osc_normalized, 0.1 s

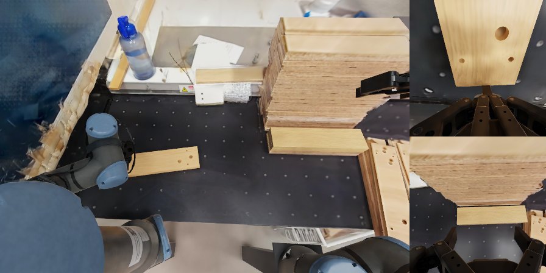R 379 -364 423, 48 -2 -87, -1 -100 1, 88. L 312 427 46, -8 41 -91, -99 -17 1, 0. Camera 78 4 742, 48 4 -87, 5 -100 -1

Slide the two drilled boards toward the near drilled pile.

[0.000, 0.000, 0.000, 0.000, 0.000, 0.000, -1.00, -0.001, 0.018, -0.002, -0.009, -0.001, -0.005, 1.00]
